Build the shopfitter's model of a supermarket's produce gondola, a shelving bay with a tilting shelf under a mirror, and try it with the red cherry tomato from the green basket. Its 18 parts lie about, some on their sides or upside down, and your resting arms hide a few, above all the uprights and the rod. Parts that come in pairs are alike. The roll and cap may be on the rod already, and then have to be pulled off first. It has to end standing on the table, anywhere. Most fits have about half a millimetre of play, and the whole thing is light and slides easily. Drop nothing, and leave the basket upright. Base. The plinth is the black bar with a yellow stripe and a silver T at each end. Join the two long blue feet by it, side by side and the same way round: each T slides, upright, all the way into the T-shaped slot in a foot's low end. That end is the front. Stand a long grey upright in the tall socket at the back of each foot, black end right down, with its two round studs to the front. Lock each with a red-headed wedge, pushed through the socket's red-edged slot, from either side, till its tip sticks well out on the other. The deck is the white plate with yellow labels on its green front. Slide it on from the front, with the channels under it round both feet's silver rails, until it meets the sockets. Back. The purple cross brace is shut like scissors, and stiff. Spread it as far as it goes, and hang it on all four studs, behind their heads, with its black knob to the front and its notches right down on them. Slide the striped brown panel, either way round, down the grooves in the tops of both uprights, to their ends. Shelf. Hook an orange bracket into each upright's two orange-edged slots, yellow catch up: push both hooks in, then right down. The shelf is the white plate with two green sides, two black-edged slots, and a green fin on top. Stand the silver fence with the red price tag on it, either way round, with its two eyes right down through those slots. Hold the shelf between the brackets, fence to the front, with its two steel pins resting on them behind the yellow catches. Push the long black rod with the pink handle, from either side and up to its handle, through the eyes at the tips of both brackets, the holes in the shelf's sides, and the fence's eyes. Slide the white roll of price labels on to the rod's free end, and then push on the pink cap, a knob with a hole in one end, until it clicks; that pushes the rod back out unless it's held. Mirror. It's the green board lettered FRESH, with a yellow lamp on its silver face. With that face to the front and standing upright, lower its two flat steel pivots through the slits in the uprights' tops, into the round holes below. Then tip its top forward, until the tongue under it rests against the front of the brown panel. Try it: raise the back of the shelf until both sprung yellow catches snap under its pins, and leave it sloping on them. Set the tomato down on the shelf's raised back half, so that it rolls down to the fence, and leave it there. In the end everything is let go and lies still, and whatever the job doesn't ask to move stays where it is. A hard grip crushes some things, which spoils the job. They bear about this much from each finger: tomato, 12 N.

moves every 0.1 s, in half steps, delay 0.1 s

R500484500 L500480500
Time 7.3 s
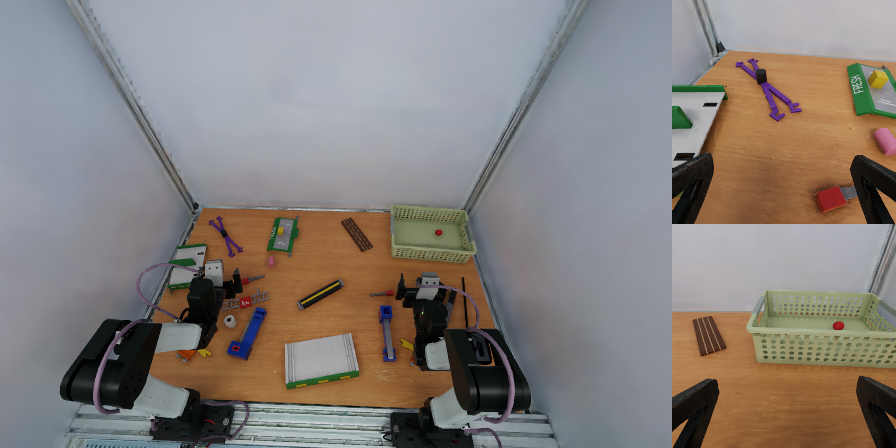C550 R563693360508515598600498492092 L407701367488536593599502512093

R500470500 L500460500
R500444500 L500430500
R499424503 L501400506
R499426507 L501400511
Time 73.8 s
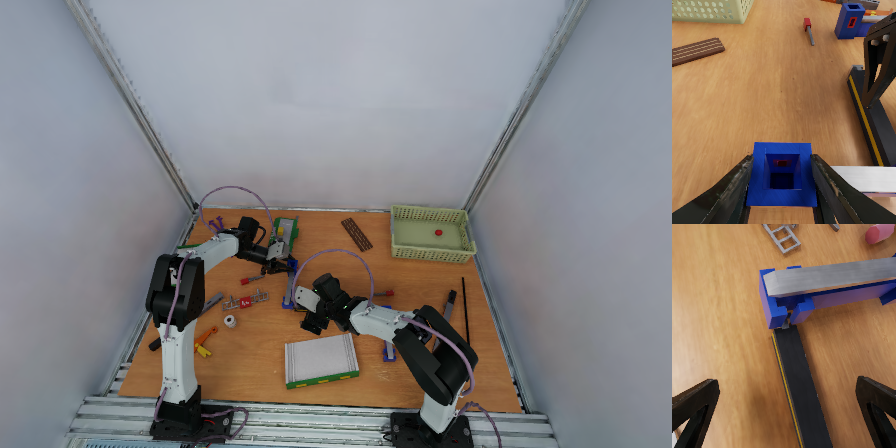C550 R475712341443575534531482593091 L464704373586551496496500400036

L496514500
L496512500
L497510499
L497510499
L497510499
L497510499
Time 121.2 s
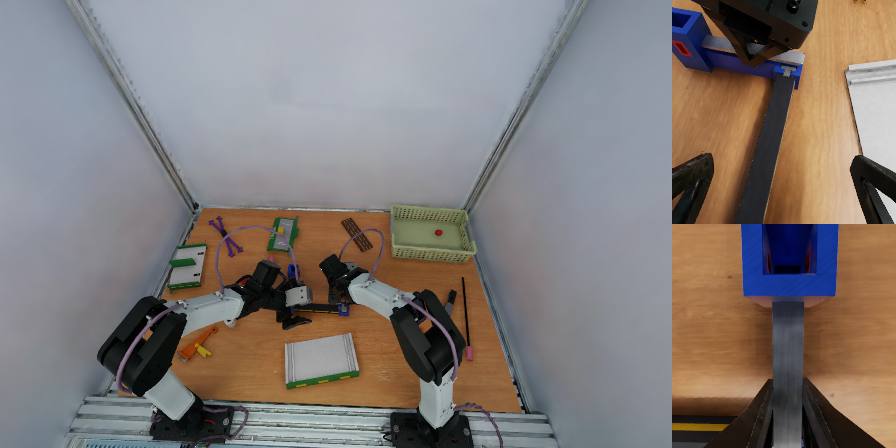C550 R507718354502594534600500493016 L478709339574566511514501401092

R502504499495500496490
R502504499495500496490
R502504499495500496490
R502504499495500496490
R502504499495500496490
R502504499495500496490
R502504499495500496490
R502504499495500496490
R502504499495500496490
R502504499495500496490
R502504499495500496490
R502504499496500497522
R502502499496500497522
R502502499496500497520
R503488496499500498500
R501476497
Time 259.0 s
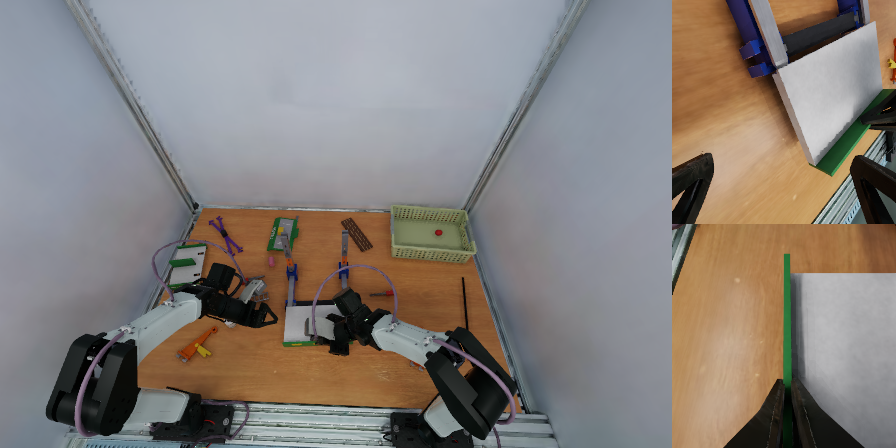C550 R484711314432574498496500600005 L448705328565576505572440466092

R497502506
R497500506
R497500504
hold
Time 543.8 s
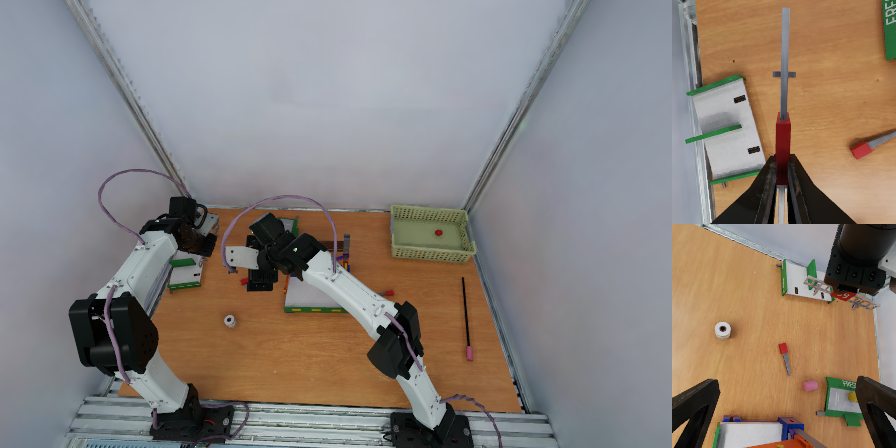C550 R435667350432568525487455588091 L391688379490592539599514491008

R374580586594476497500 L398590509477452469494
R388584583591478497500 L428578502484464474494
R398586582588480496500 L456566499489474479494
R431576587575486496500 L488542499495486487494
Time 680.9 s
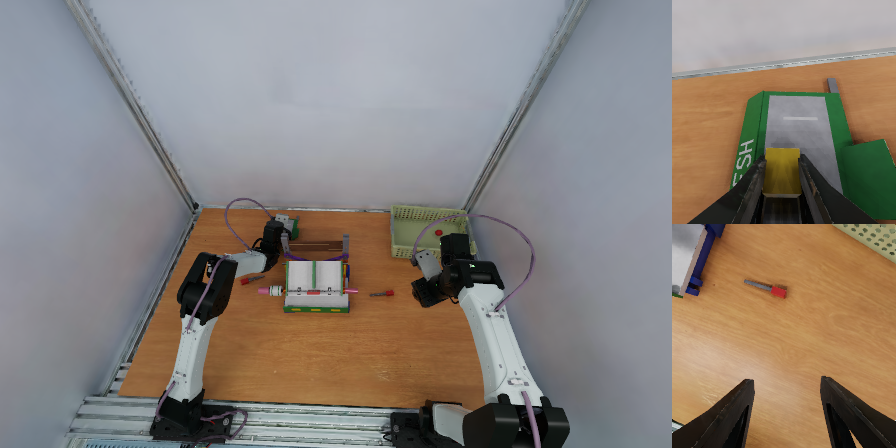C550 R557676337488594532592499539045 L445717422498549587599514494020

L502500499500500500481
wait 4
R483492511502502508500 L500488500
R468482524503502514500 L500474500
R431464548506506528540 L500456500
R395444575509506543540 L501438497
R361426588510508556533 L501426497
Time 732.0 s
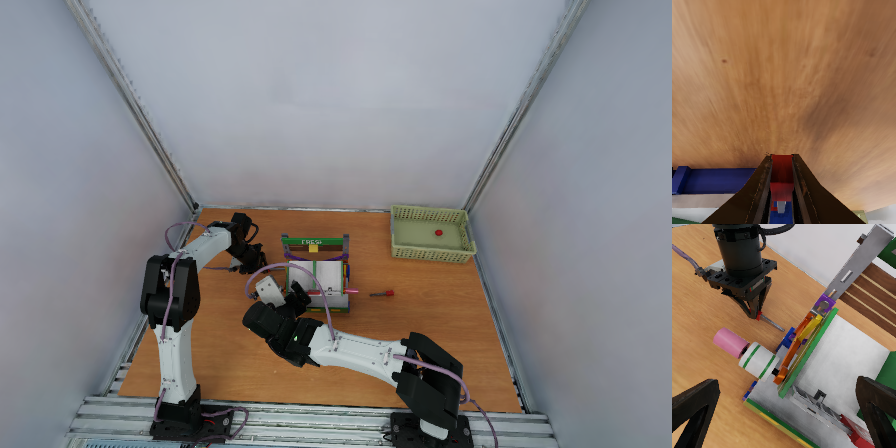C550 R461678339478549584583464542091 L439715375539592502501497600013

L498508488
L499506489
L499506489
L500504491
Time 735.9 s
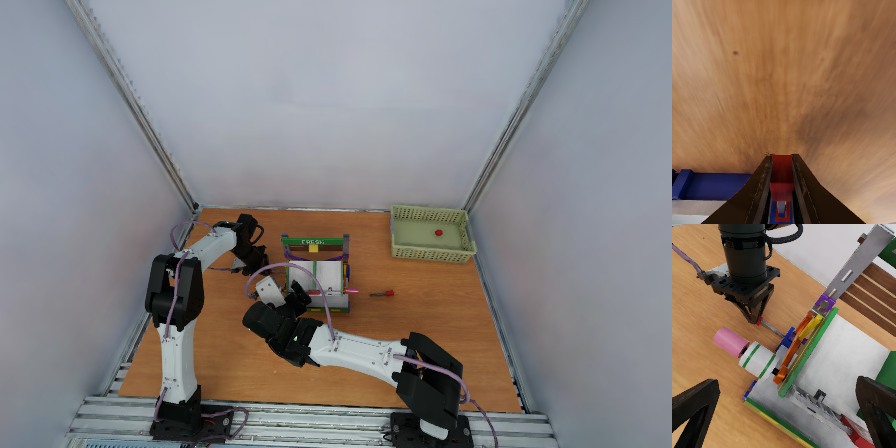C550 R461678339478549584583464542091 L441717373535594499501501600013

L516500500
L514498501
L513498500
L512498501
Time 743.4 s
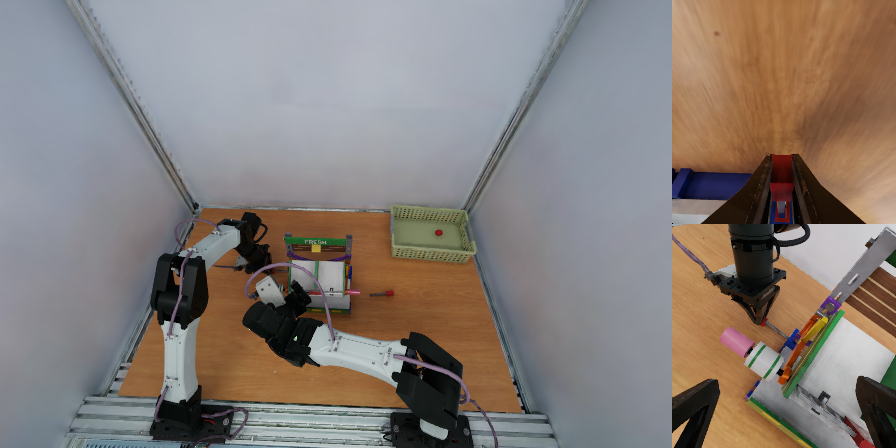C550 R461678339478549584583464542091 L443717375534594497504501600013

L512500501
L496502502
L489502501
L488502499
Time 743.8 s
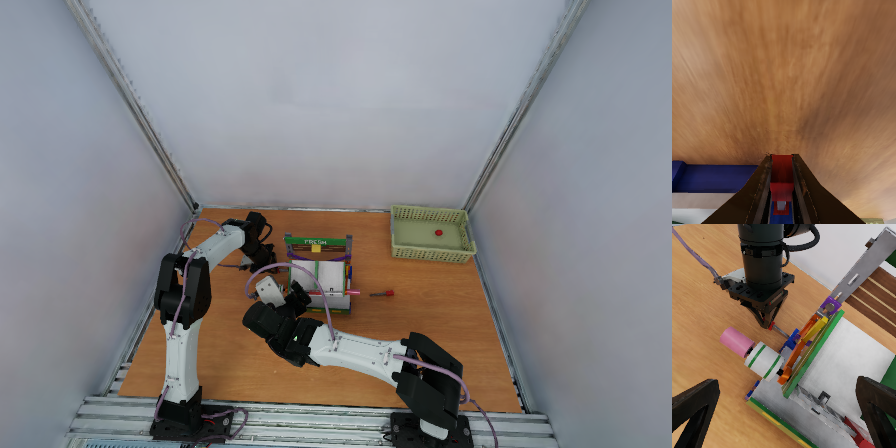C550 R461678339478549584583464542091 L447717375536593498506500600013

L488500499
L488500499
L490500498
L493500499
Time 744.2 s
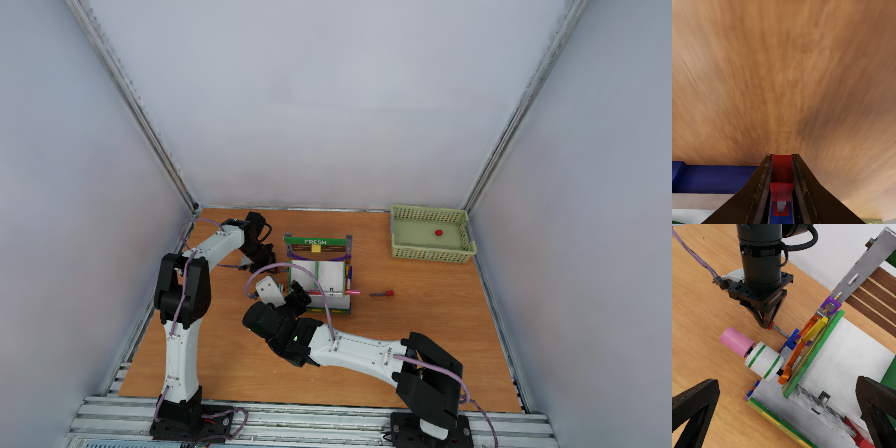C550 R461678339478549584583464542091 L446717375536593497506501600013

L496500500
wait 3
L503500496500496500490
L507498492500490500490
L510498497500502500490
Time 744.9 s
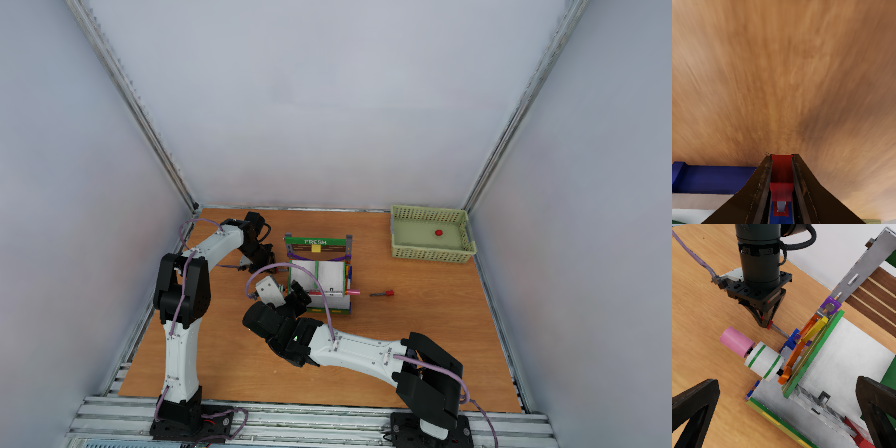C550 R461678339478549584583464542091 L446717375536593497505501600013

L513498502500512500490
L519492501502510499490
L523496497502502499490
L526500493502496499490
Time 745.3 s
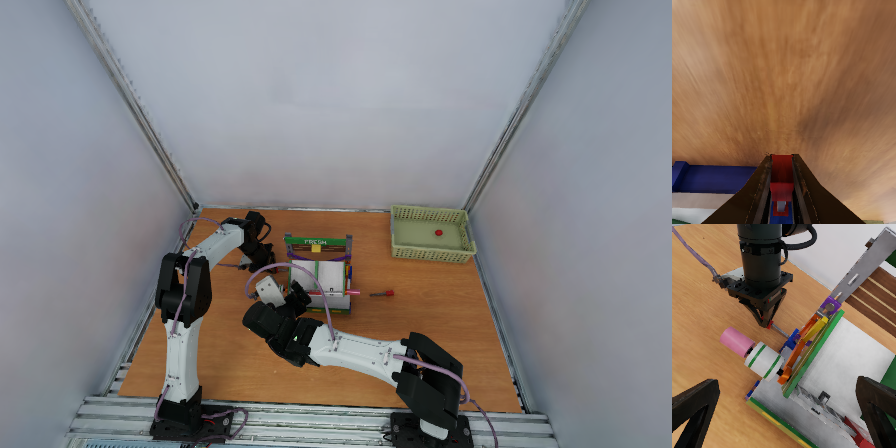C550 R461678339478549584583464542091 L446717375536593496507502600013

L524500494502492499490
L524496494504490498490
L524494494504490500490
L526494497504498500490
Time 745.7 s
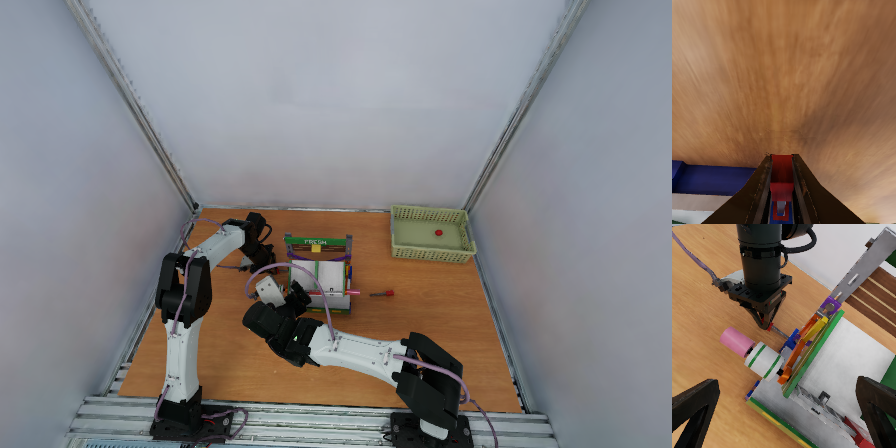C550 R461678339478549584583464542091 L447717374537593496502503600013

L526494502504506500490
L525494505504512500490
L525494505504518500490
L523496501503510501490
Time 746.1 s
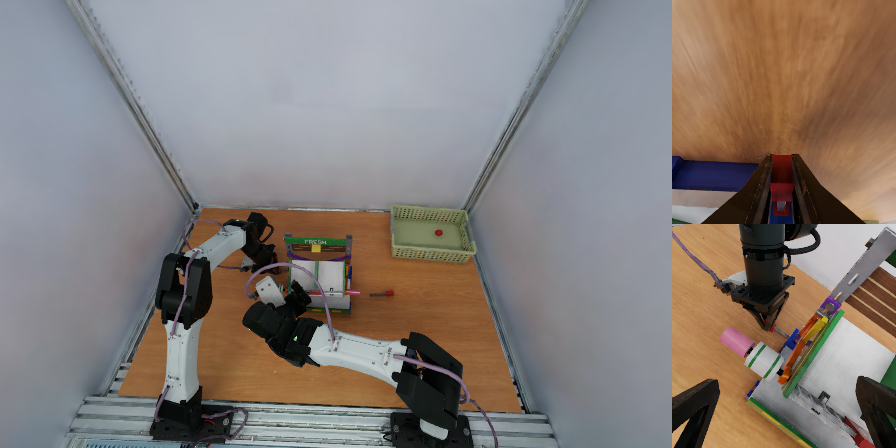C550 R461678339478549584583464542091 L448717374537593496505502600013

L521498498503500501490
L522498495503492501490
L522500495503488501490
L521498498504494500490
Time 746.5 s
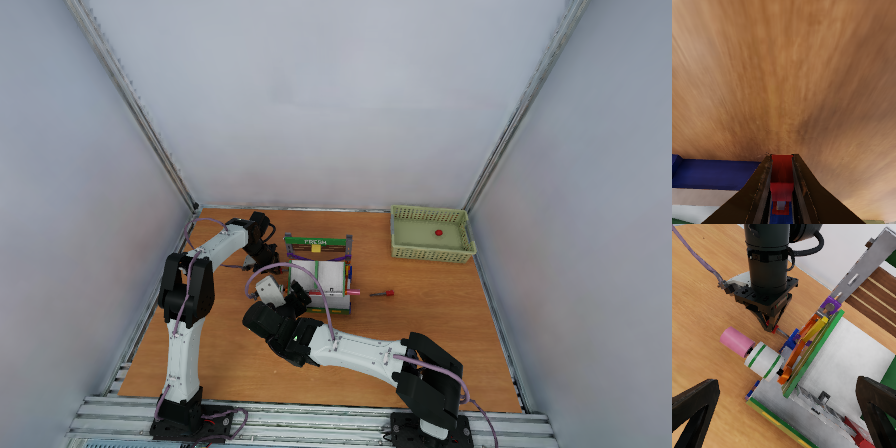C550 R461678339478549584583464542091 L450717374537593496504503600013

L522496499505502502490
L522496499
L522496499
L521496500
L521496500
L521496500
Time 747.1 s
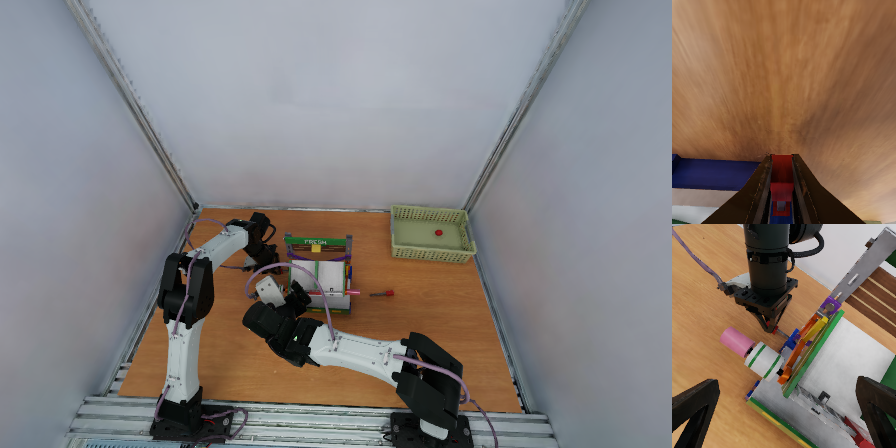C550 R461678339478549584583464542091 L450717374536593496504502600013

L518496499
L506498499
L491500500
L486500499
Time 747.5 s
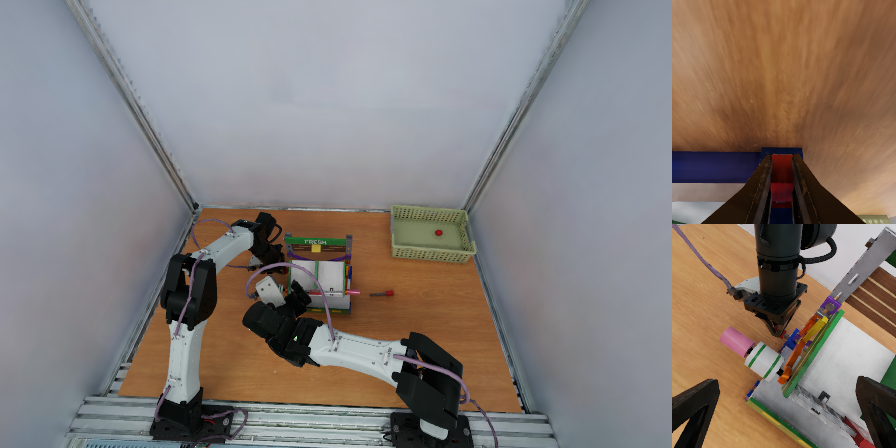C550 R461678339478549584583464542091 L454717374537593498506500600013

L486500499
L489500497
L494500497
L494500497
L494500497
L494500497
L495500498
R502496495497500499500 L495500498
R502492487496500497500 L495500498
R507482471490502494460 L495500498
R511468460485504492460
R522450439478504489460
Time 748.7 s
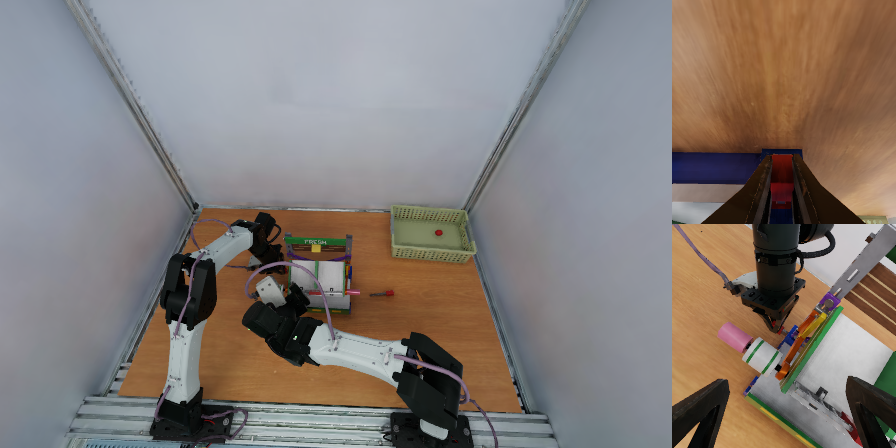C550 R462678338480552583583463543066 L454717374537593498506500600013

R534444423474506485485
R561442411470508478490
R581436406469510476500
R605430403470512473500
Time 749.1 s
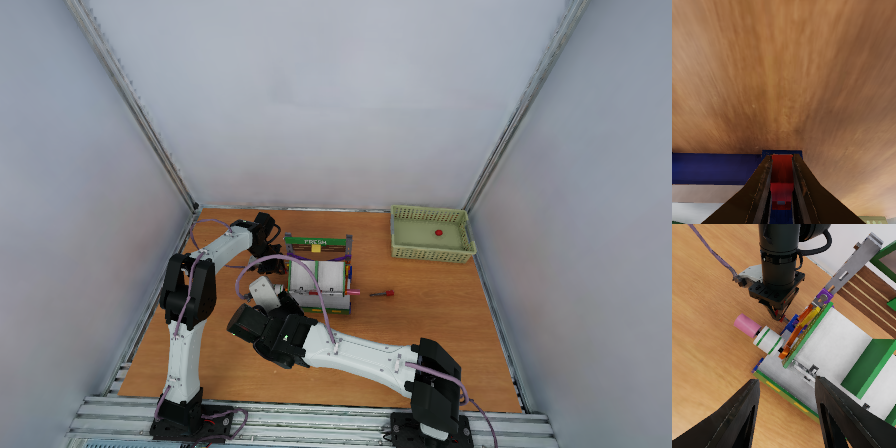C550 R464668328486562577582463544038 L453717374537593498505500600013

R623426403471514470500
R639436421470520473500
R652450441466528475500
R668490487458546484500
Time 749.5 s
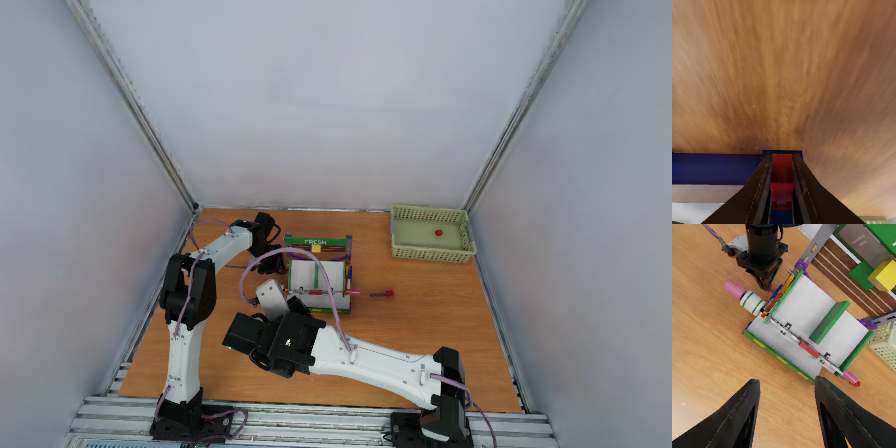C550 R475658319495570571581461544038 L453717374537593498505500600013

R673520523452562494500
R678542545447576508500
R670550538448580517500
R654554513447576524500
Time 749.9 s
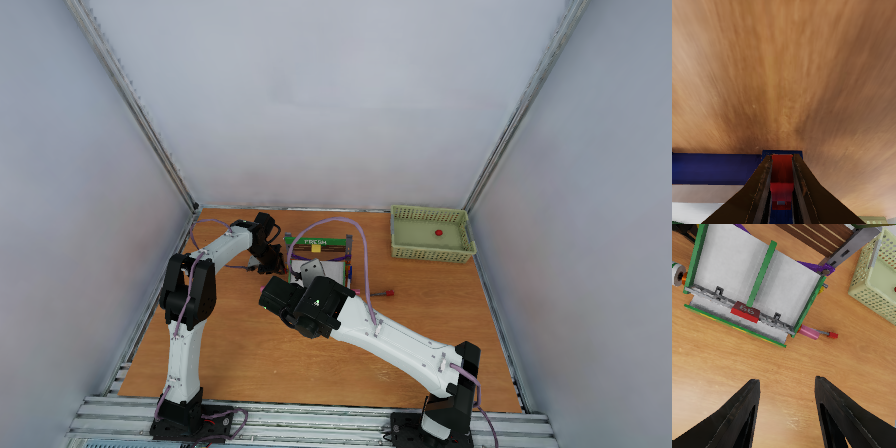C550 R502659328517584552593469519038 L453717374537593498505500600013

R641552497449576527500
R627550482452576533500
R618546475453576534500
R606544466455578540500
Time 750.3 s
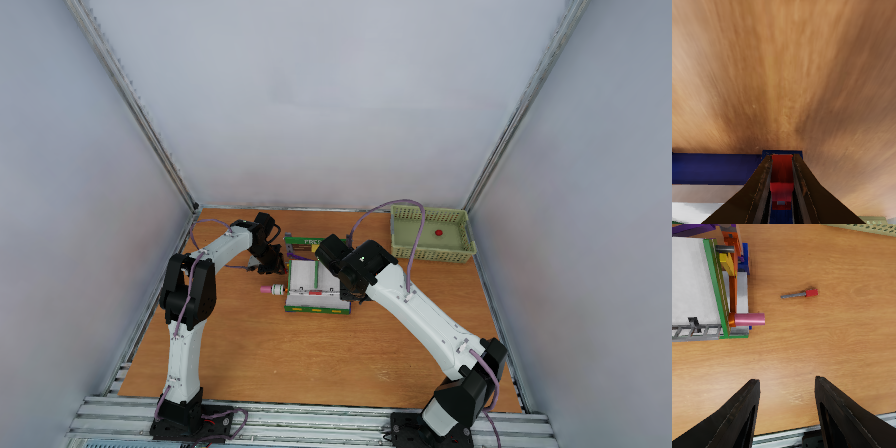C550 R521665333520593530598483488038 L453717374537593498505500600013

R596538462459578542500
R567552482465582541500
R539566504472584540500
R516590539477586537500
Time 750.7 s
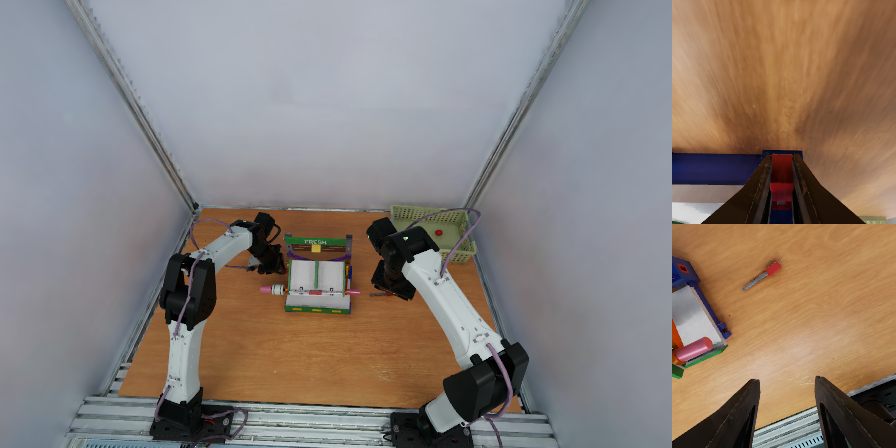C550 R539671334510599509586496450038 L453717374537593498505500600013

R502614567480590535500
R504630584482594535500
R511632589486596533500
R520630580487596532500
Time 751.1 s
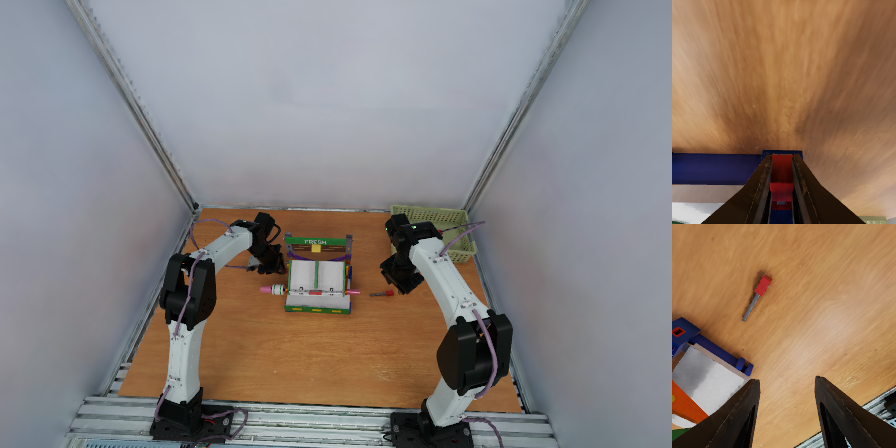C550 R543686344498600499557501418038 L453717374537593498505500600013

R524628574489594531500
R515614549489572526500
R503600530492554523500
R490572510493532517500
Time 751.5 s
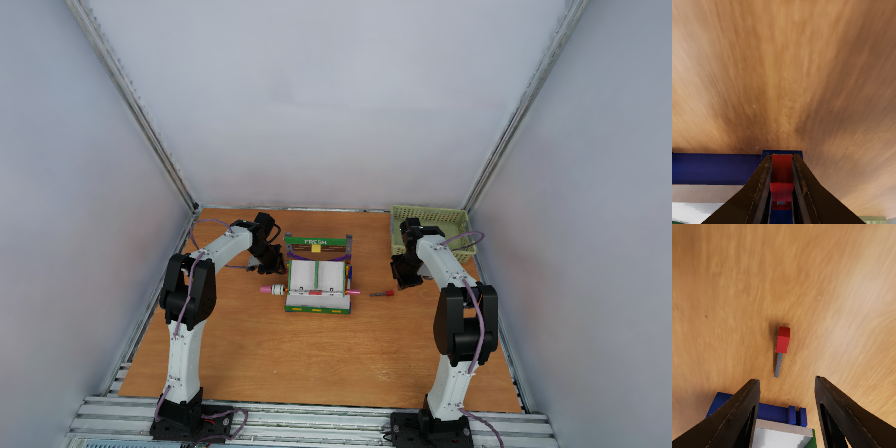C550 R550706357486599499515501401038 L453717374537593498505500600013

R482550496495518512500
R483530489494510510500
R486522482493506508500
R486518478490504507500
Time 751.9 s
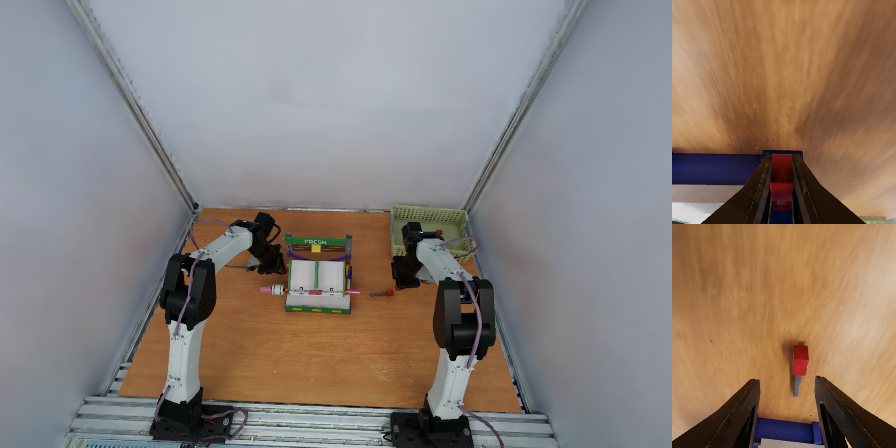C550 R549710359484599503509504400038 L453717374536593498505500600013

R489518474489502506500
R489518472488502507500
R489518472488500507500
R490514473489500506500
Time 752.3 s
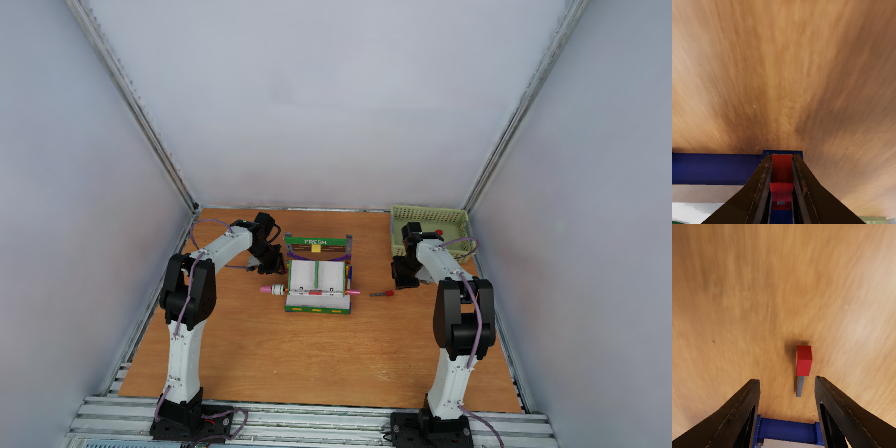C550 R549711359483598503508504400038 L453717374536593498505500600013

R492510481490500503500
R495504487494500501500
R497502490
R499498494
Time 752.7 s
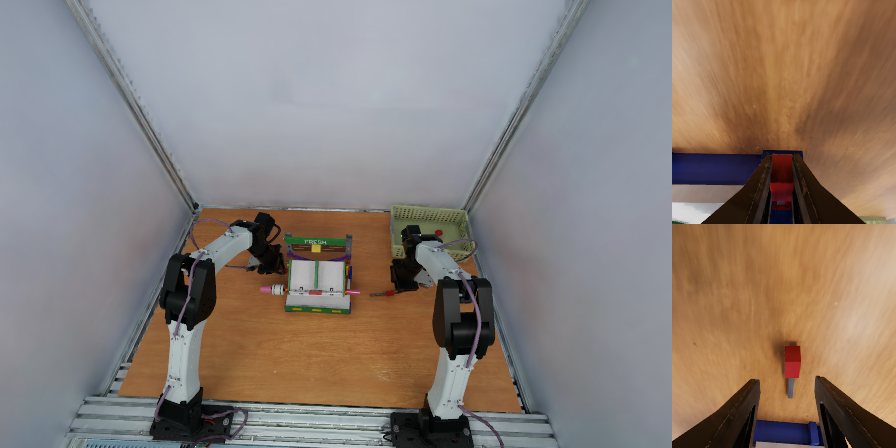C550 R548713357481598500507501400038 L453717374536593498505500600013

R498498496
R498498496
hold
hold
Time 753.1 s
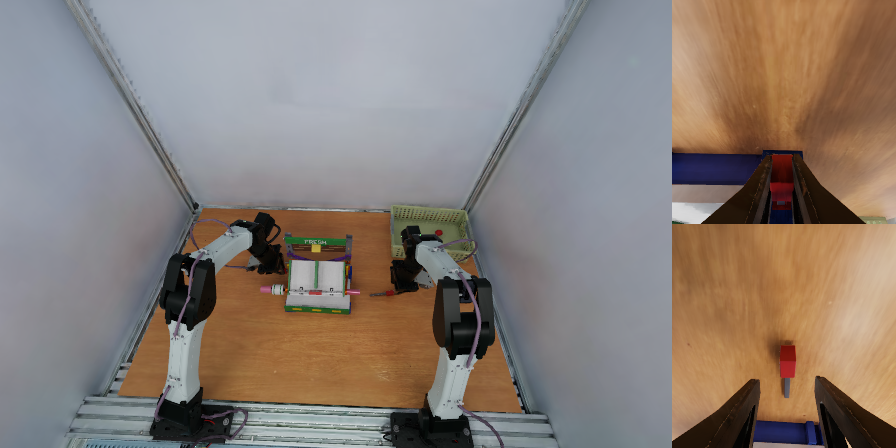C550 R548713356481598498507500400038 L453717374536593498505500600013

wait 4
R498514501
R495526503
R494534501
R494530506
R496528509
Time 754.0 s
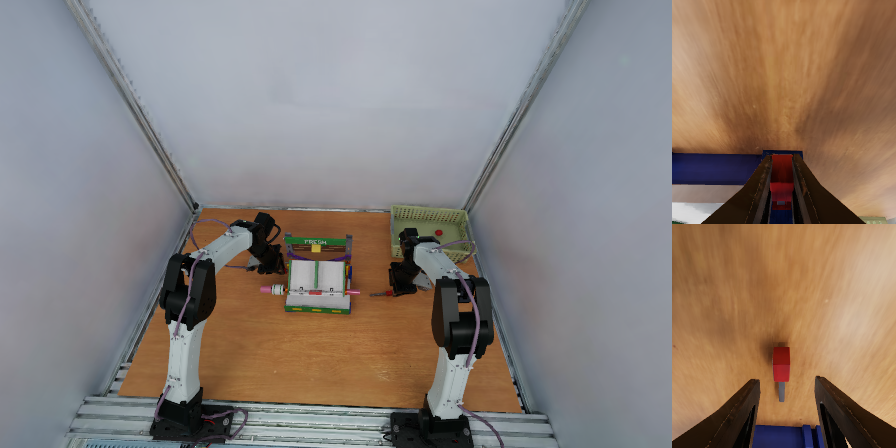C550 R546716355481598496508498400038 L453717374536593498505500600013

R497524511
R497526511
R496528509
R496528509
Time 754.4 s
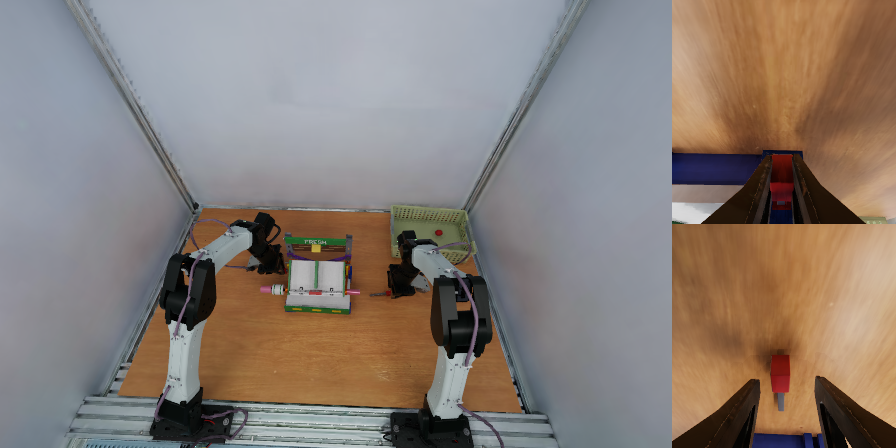C550 R546718355481598497508498400038 L453717374536593498505500600013

R496528509
R497522511
R498516510
R500510509
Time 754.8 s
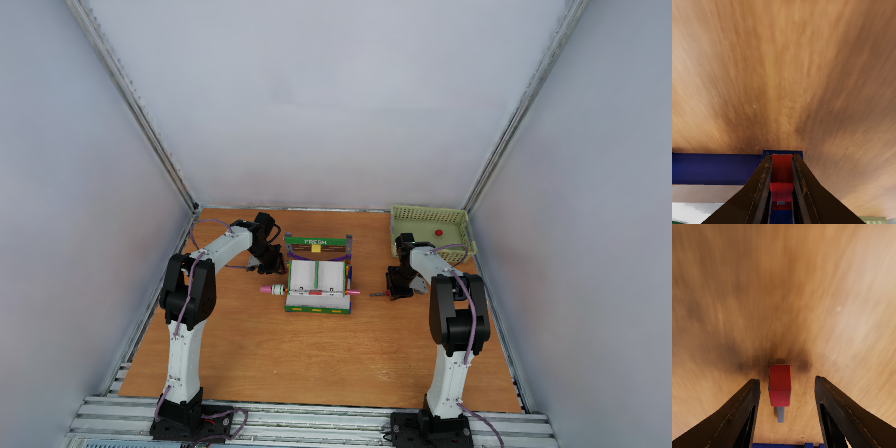C550 R545721355481598497508498400038 L453717374536593498505500600013

R500508509
R501508506
R501508506
R501508506
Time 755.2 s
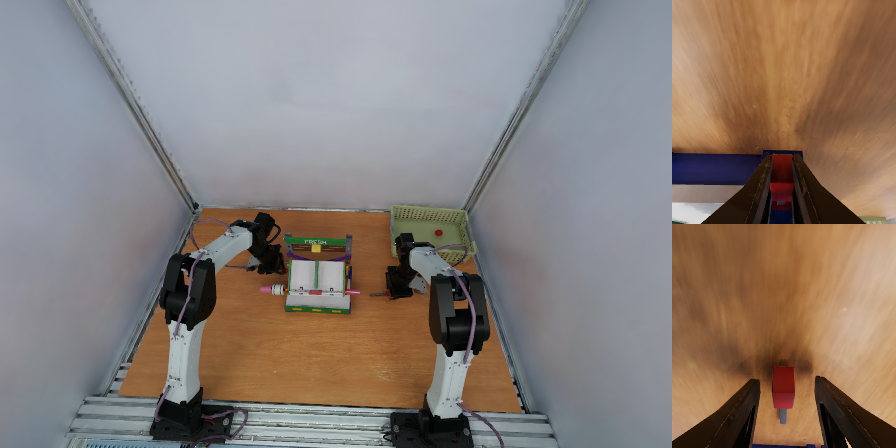C550 R545721356481598498508499400038 L453717374536593498505500600013

R500506504
R502504504
hold
hold
